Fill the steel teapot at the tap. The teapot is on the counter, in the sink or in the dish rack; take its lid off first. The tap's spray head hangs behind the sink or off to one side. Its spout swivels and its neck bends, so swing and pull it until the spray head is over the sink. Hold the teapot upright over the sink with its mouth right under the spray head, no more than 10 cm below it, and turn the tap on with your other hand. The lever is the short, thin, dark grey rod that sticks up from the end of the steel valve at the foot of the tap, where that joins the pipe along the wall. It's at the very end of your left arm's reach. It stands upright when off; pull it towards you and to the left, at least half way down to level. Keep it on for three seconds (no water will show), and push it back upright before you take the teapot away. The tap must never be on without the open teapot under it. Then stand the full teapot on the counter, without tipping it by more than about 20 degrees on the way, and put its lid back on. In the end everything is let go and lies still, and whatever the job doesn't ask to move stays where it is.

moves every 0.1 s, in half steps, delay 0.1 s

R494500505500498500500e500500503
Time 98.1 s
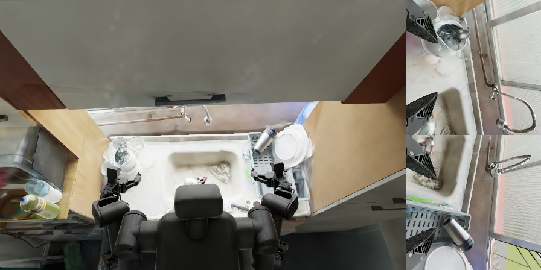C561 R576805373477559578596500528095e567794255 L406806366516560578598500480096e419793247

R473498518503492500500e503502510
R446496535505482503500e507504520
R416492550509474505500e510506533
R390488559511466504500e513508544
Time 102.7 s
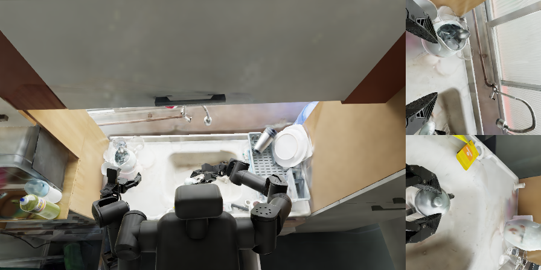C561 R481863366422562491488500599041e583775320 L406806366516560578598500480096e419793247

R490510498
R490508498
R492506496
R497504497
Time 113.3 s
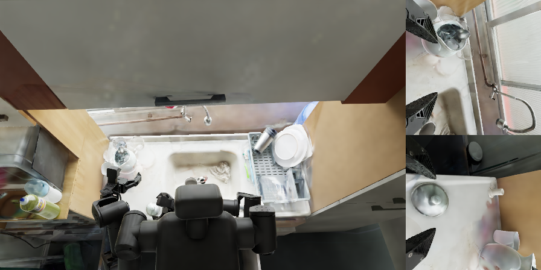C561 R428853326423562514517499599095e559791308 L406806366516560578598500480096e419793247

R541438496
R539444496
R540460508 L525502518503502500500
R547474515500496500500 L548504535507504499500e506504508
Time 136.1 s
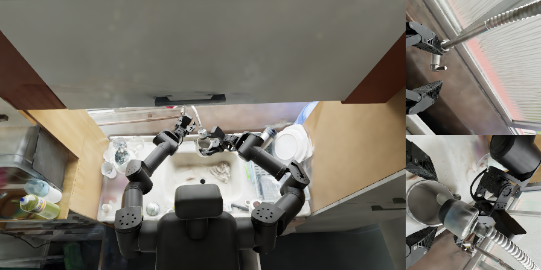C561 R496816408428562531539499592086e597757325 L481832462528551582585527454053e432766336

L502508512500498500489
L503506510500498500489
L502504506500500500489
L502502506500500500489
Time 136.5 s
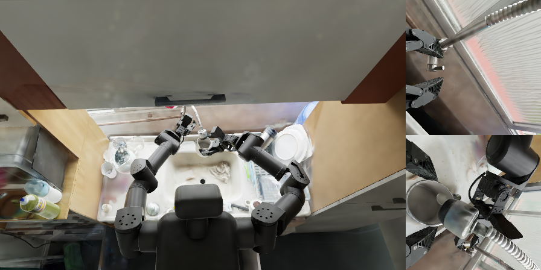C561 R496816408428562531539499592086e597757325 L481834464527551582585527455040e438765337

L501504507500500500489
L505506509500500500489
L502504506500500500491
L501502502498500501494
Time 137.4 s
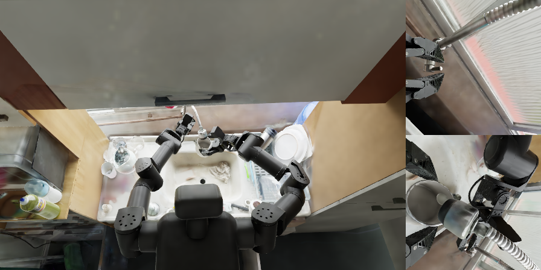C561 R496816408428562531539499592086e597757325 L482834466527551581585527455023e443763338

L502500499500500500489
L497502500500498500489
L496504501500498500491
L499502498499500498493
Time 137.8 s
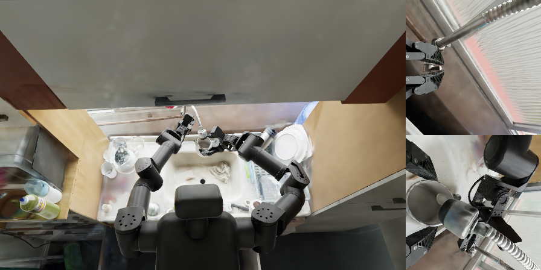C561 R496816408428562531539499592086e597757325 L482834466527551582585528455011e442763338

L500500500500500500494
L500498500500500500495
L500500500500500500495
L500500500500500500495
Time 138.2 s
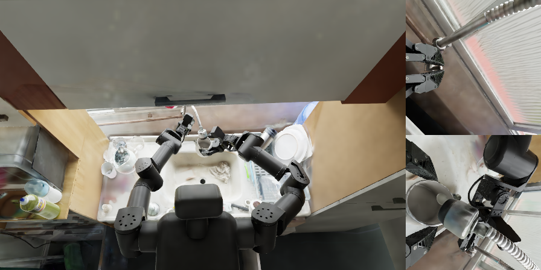C561 R496816408428562531539499592086e597757325 L482835466527552581585527455010e442763338

L497498497503500497504
L495496494506502495500
L492498491508502494500
L491498489508500494500
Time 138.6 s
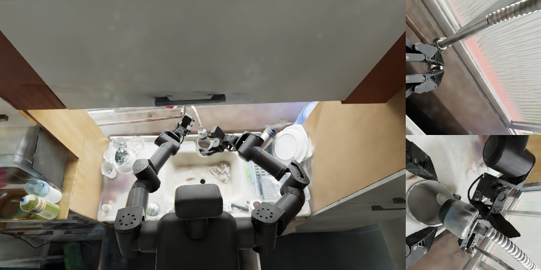C561 R496816408428562531539499592086e597757325 L481834465529548583585526455010e438766336

L491500489508500494500
L491502489506502495500
L489502491506502495500
L489504491507502496500
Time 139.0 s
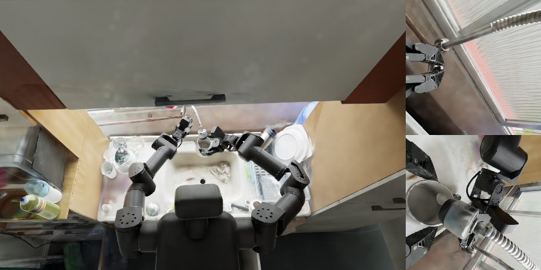C561 R496816408428562531539499592086e597757325 L480834463532542585586525455011e433769334

L492504494
L492506494503500497500
L491506492505500496500
L489506493
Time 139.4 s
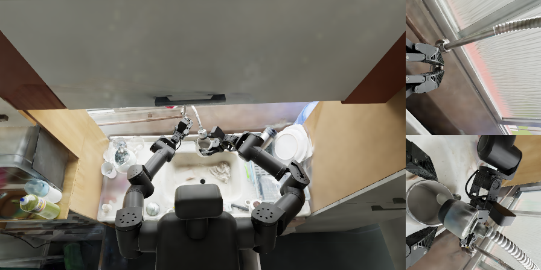C561 R496816408428562531539499592086e597757325 L479834462534538586586525456011e431771332

L492506496
L493506498
L493506498
L493506498
L493506498
L493506498
L493506498
L493506498
L493506498
L493506498
L493506498
L493506498
L493506498
L493506498500500500514
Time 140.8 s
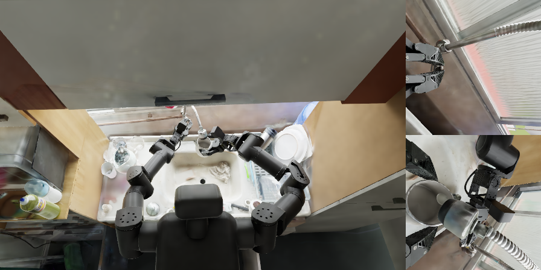C561 R496816408428562531539499592086e597757325 L479834461534537586586524456011e431772331

L493506498500500500513
L496504498500500500510
hold
L504498499
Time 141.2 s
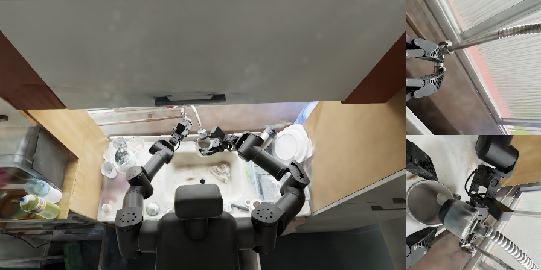C561 R496816408428562531539499592086e597757325 L478835461534537586586525456022e431772331

hold
hold
L507490505492498506500
L512480511482496513500
L521460519485498513500
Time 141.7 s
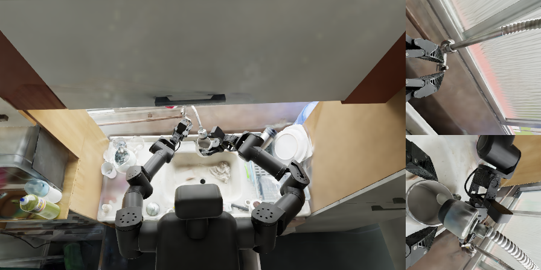C561 R496816408428562531539499592086e597757325 L479835461530546584586525455022e431770333

L523458518489500512500
L528482508494508508500
L532496504500516503500
L513512497500510500500
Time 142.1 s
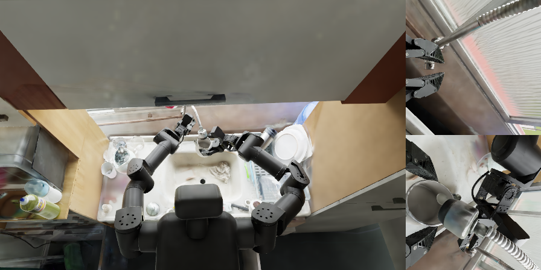C561 R496816408428562531539499592086e597757325 L485831463533551579582527449022e432765336

L496516493
L491516489
L487520488
L486516486
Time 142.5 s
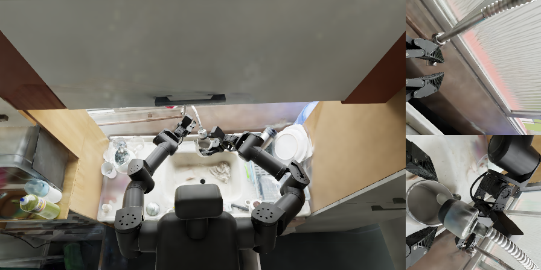C561 R496816408428562531539499592086e597757325 L484833461534551579581527448022e432766336

L483520483
L480524483
L479526481
L479528481
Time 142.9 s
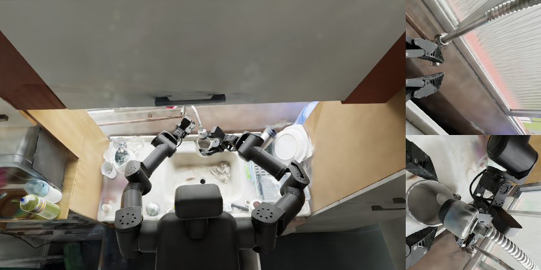C561 R496816408428562531539499592086e597757325 L482834459535550580581527448022e428768334

L479530481
L479514481497496503500
L479498481497490503500
L483486483498488501500
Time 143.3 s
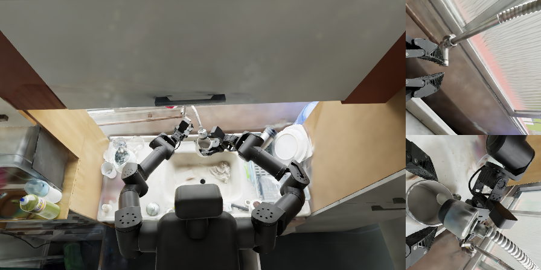C561 R496816408428562531539499592086e597757325 L478836456531551580583527451022e424769332

L486482483500488500500
L494488490502494499500
L499496496e491494502
Le495492504
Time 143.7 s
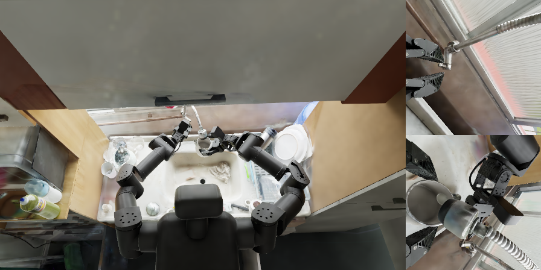C561 R496816408428562531539499592086e597757325 L477834453528551581585526455022e420770330

L497498503
L498496504
hold
hold
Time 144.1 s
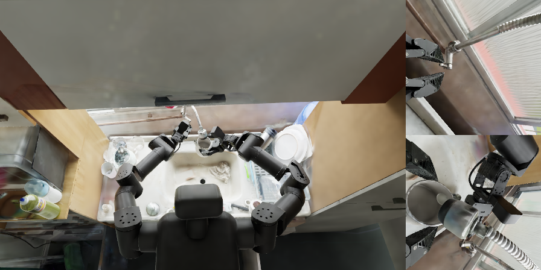C561 R496816408428562531539499592086e597757325 L477834454527551582585527455022e419769331

hold
hold
hold
L500500500500500500494
L500500500500500500494
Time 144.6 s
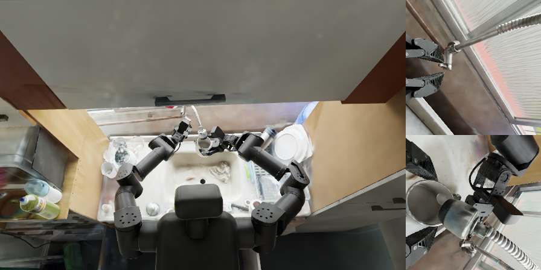C561 R496816408428562531539499592086e597757325 L477833454527551582585527455021e419769331

L500500500500500500489
L500500500500500500490
L500500500500500500492
L500500500500500500494
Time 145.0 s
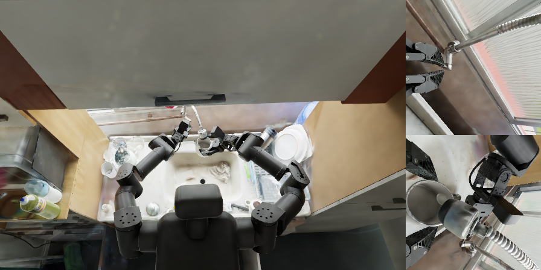C561 R496816408428562531539499592086e597757325 L477833454527551582585527455008e419769331

L500500500500500500495
hold
hold
hold
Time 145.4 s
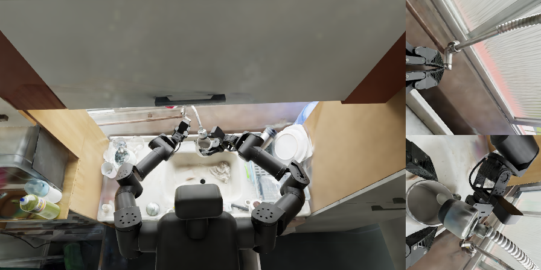C561 R496816408428562531539499592086e597757325 L477833454527551582585527455000e419769331

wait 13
L491504502
L481508505
L479518500
L479524491
L489530491
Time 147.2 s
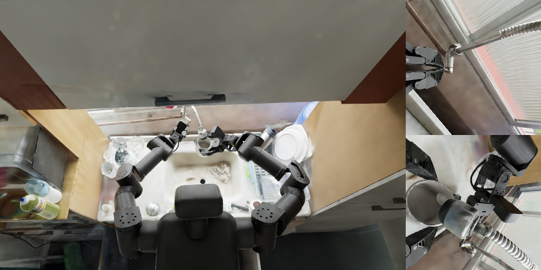C561 R496816408428562531539499592086e597757325 L474835454527550582585527455000e419769331

L495530497
L504522507
L509516514
L510500512
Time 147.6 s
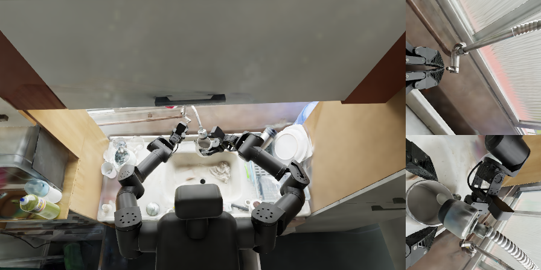C561 R496816408428562531539499592086e597757325 L474840455527551582585527455000e422770331

L509488511
L511484509
L513480510
L516474513
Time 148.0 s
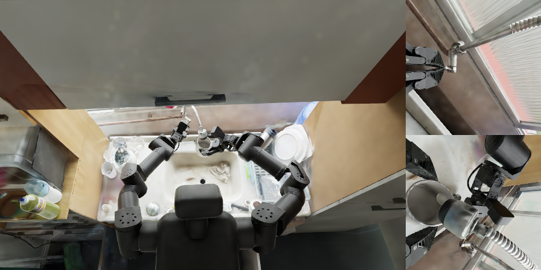C561 R496816408428562531539499592086e597757325 L475839457526552581585527455000e425769332

L519472516
L520476517
L519480516
L517482514
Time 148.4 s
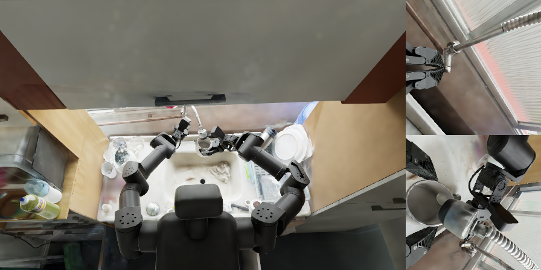C561 R496816408428562531539499592086e597757325 L477836459526552581585527455000e427768334

L514484514
L513486512
L511490509
L511490509
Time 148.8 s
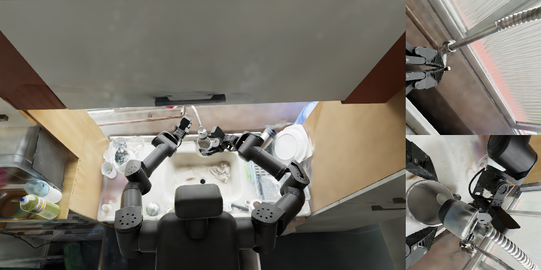C561 R496816408428562531539499592086e597757325 L478835461526552581585527455000e430767335

L512490511
L509492508
L507492505
L505492503
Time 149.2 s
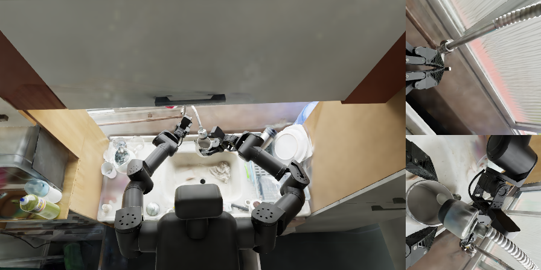C561 R496816408428562531539499592086e597757325 L479835462526552581585527455000e431766336

L505492503
L505492503
L504492502
L504492502
L504494502
L504494502
L504494502
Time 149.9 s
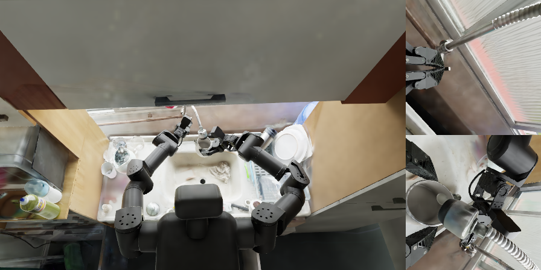C561 R496816408428562531539499592086e597757325 L479835462527552581585527455000e429766335

L504496502
L504496502
L504496502
L504496502
L504496502
L504496502
L504496502
L504496502
L498476479
L492456457
L485474460
L483486455
L478480443
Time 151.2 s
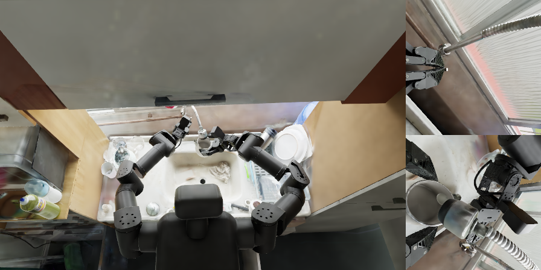C561 R496816408428562531539499592086e597757325 L479826455527550582585527455000e417767332

L473480449
R495502475500498500490 L472482448
R493506451500494500490 L468480440
R493512436498492501490 L461480438
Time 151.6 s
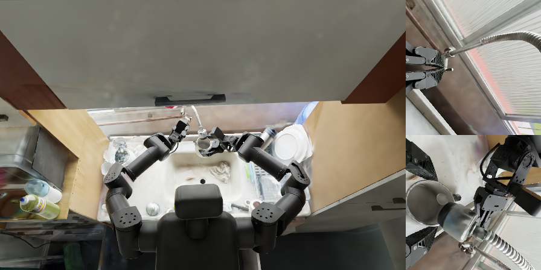C561 R495816404427562530538499593086e598757324 L473819445527550582585527455000e406766327

R498512460 L475492461
R494510458499496498490 L475492461e468506472
R487510448499494498490 L468484446e458504462
R484512438497492500490 L459480445
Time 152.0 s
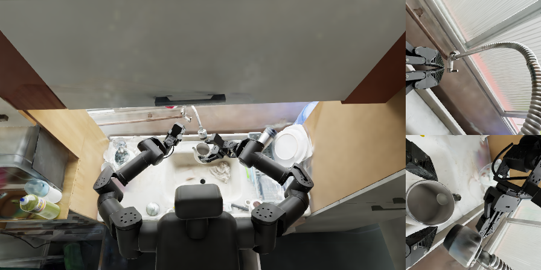C561 R493817395426562527534499594086e601758321 L468813436528550582585527455000e396765321

R474518441 L457476455496494498500
R462518443500496500490 L451470460496490495500
R463516450498494501490 L460474474499492496500
R457516461 L454478486498488491500
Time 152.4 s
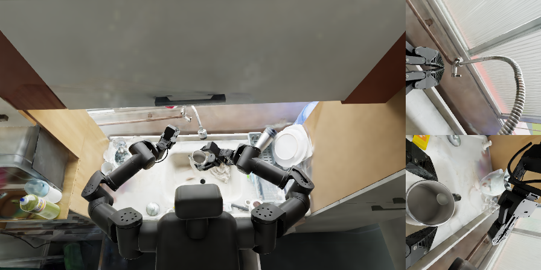C561 R487819384425561525531499595086e600760320 L460805429525549583588524459000e388763314

R445518465499496498490 L450474493497482487500
R438516461497494500490 L446470501498480488500
R438514466 L450472503497482487500
R436516468500496500490 L447470505497480484500e493508482
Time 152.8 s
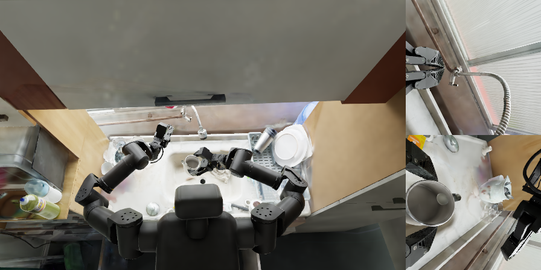C561 R477822379425562524530499595086e595764322 L452798429520548586594514470000e385762311

R434516464 L447470508498480486500e496510485
R436518468 L451474507497480487500
R435518466498496501490 L450472508496480485500
R436518465 L450470508498480486500
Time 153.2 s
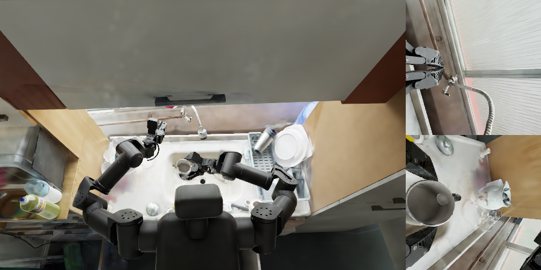C561 R463825373424562522527499596086e587769324 L442789432513547588599503484000e384763309

R436518468 L467488504499488493500
R433518467500496500490 L489508496
R435516466 L496514495
R438518466499496498490 L496512495
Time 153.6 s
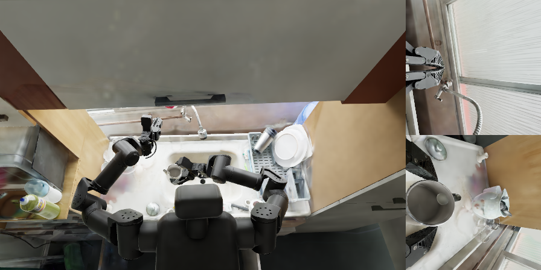C561 R451828368424562521526499597086e577773326 L438786433510545589599499489000e383762308

R434518464 L496512495
R435516466498496501490 L496512495
R436518468 L497510497
R435524469500496500490 L499506498
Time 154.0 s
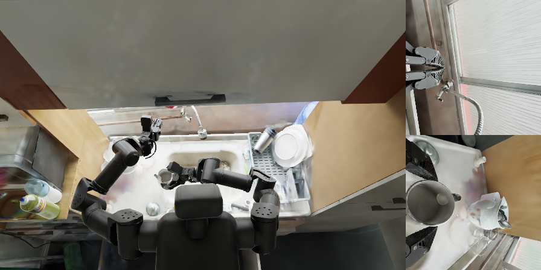C561 R439831362424562520524499597086e567777326 L438787432510546588599499489000e383762308

R444518471 L499504498
R446522473498494501490
R445530478500492500490
R460524481499494498490
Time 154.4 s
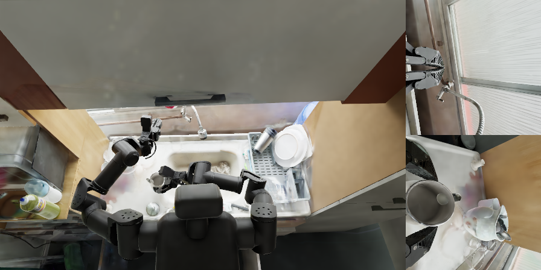C561 R428836358423562517520499598086e558779326 L438788432510546588599499489000e383762308

R470522486
R474526491500496500490
R478528487
R489526491
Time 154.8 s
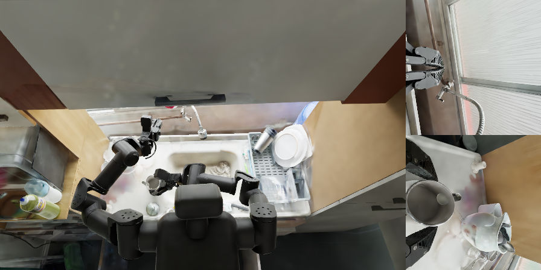C561 R423841356423562515518499598086e552780326 L438788432510546588599499489000e383762308

R495524494
R498524494e497498503
R498518494e498496504
R500514500
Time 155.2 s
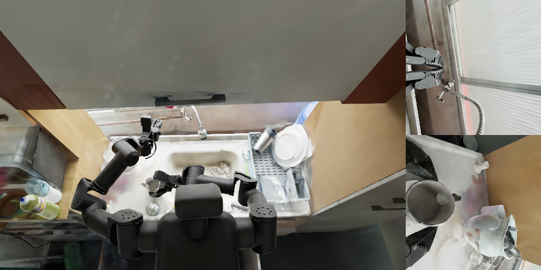C561 R422845355423562514518500598086e551780326 L438788432510546588599499489000e383762308

R500508500
R499508496
R497508497
R499512496
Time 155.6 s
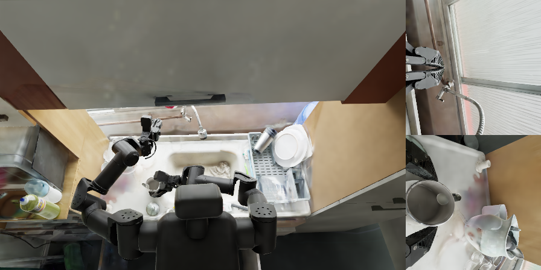C561 R423846356423562515518499598086e551780326 L438788432510546588599499489000e383762308

R499512496
R498508494
R499506493
R500506494
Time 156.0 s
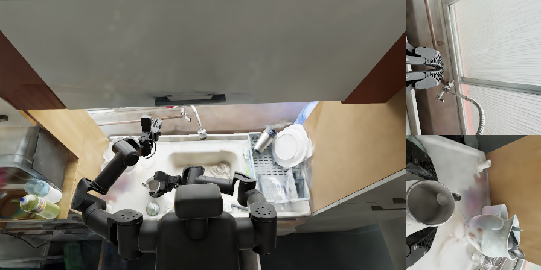C561 R422847356423562515518499598086e550780325 L438788432510546588599499489000e383762308

R500506494
R500506494
R500506494
R502504496
R503504497
R503504497
R502504499
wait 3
R502502499500500500514
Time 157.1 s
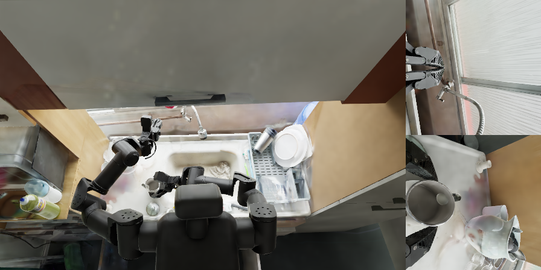C561 R422847356423562514518499598086e550781325 L438788432510546588599499489000e383762308

R502502499500500500510
R502502499500500500508
R500496503500500500505
R498496504
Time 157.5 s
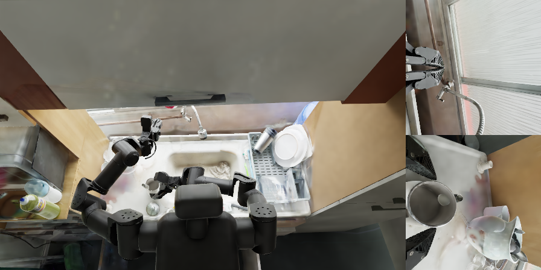C561 R423849355423563514518500598094e550781325 L438788432510546588599499489000e383762308

R498494504
R497494503
R497496500
R516482497
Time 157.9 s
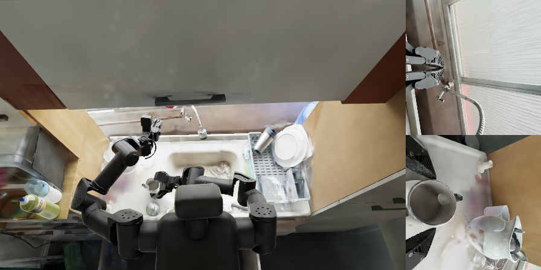C561 R423848355423562514518500598095e552780325 L438788432510546588599499489000e383762308

R536468493
R549464496
R550466497
R550464494
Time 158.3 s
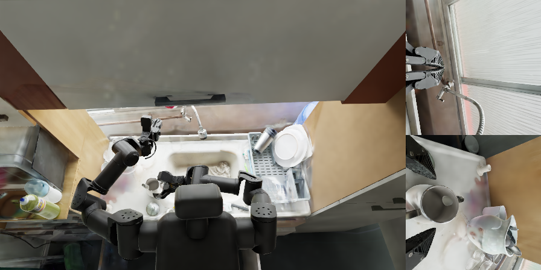C561 R430841353423562514517500598095e560779326 L438788432510546588599499489000e383762308

R553462495
R551466480501500504500
R548472467502500509500
R542488444502500512500
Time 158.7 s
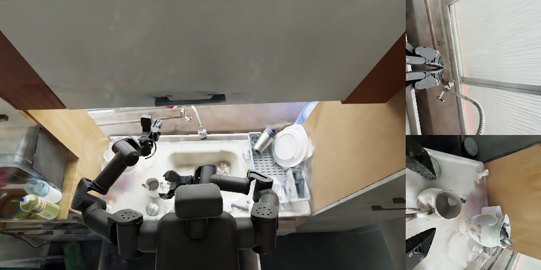C561 R439833350421559514517499598095e571778324 L438788432510546588599499489000e383762308

R534500432502500514500
R527510438499500508500
R513528444
R496534446
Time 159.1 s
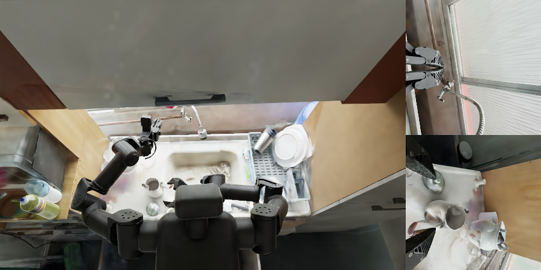C561 R444833340417553516518498598095e579780317 L438788432510546588599499489000e383762308

R492538441
R491534452
R492528465
R491524471
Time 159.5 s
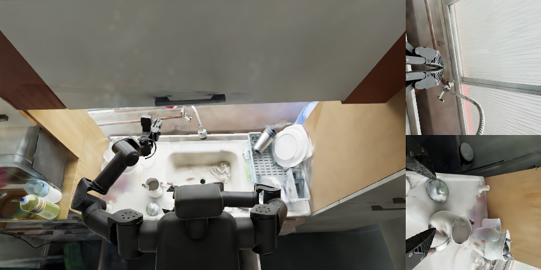C561 R442840331417553516518499598095e579783314 L438788432510546588599499489000e383762308

R493520477
R495516481
R496514485
R497512487
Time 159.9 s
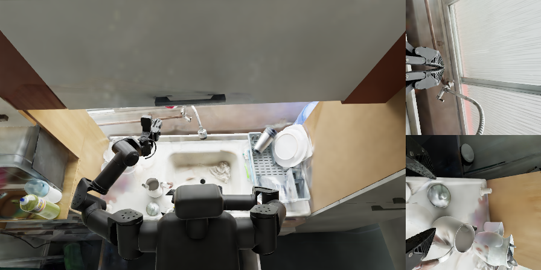C561 R441843327417553516518499598095e577784312 L438788432510546588599499489000e383762308

R497512487
R497510487
R497510487
R498508488
